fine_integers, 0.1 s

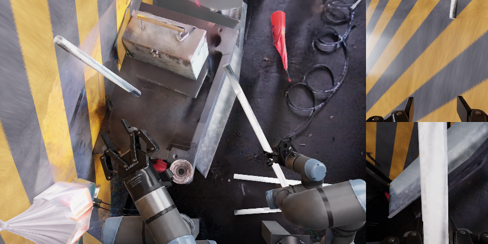R 439 -167 843, 31 49 -82, 60 -76 -23, 32. L 408 268 1718, 85 53 -3, -52 83 -20, 57. Camera 298 4 2526, 16 13 -98, 3 -99 -13
43865,-16677,84331,-25489,-7914,-6413,3153,40836,26765,171765,-5930,14903,2763,5745

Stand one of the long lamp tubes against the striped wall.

44927,-12746,90770,-25074,-8553,-6998,35,40848,26768,171753,-5929,14904,2772,5764
